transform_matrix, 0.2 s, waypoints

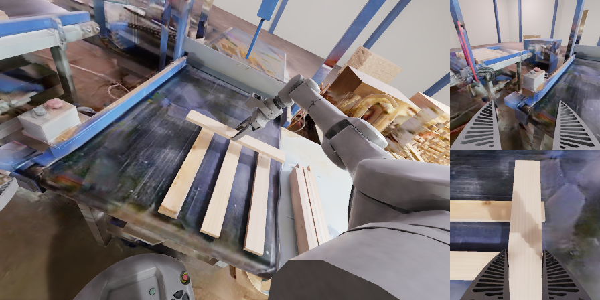R 583 -478 77, 22 30 -93, 82 -57 0, 67. L 350 253 194, 93 -2 -38, -2 -100 0, 119. Base. Head -29 51. Camera 68 -4 613, 54 -48 -69, -35 -87 33
right matrix: 0.531 0.819 0.219 0.583 0.760 -0.574 0.305 -0.478 0.375 0.005 -0.927 0.077; gripper: 0.067
left matrix: 0.377 -0.020 0.926 0.350 -0.005 -1.000 -0.020 0.253 0.926 0.003 -0.377 0.194; gripper: 0.119
base: 0.000 0.000 0.000
head: -0.500 0.885

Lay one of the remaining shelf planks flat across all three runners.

right matrix: 0.531 0.819 0.219 0.584 0.760 -0.574 0.305 -0.477 0.375 0.005 -0.927 0.063; gripper: 0.027
base: 0.000 0.000 -0.001
